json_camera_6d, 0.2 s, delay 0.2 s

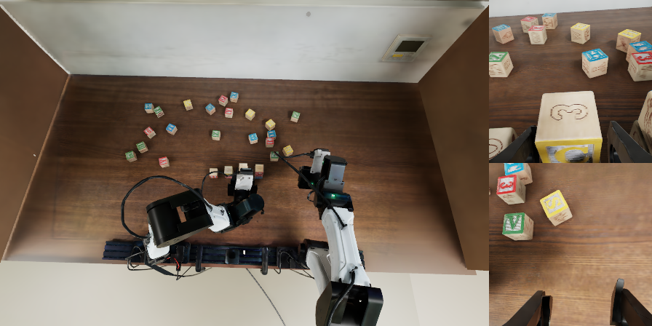R 217 25 862, -12 -32 94, 99 7 15, 43. L -4 30 914, 2 -81 59, 100 4 2, 43. Camera 933, 0 -36 -93
{"right": {"position": [0.217, 0.025, 0.862], "rotation": [0.120, -0.943, -0.309, 0.985, 0.075, 0.154], "gripper": 0.043}, "left": {"position": [-0.004, 0.030, 0.914], "rotation": [0.038, -0.588, -0.808, 0.999, 0.040, 0.018], "gripper": 0.043}}

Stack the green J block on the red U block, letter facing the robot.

{"right": {"position": [0.217, 0.025, 0.862], "rotation": [0.120, -0.944, -0.308, 0.985, 0.075, 0.155], "gripper": 0.044}, "left": {"position": [-0.004, 0.021, 0.890], "rotation": [-0.007, -0.570, -0.821, 1.000, 0.018, -0.021], "gripper": 0.043}}
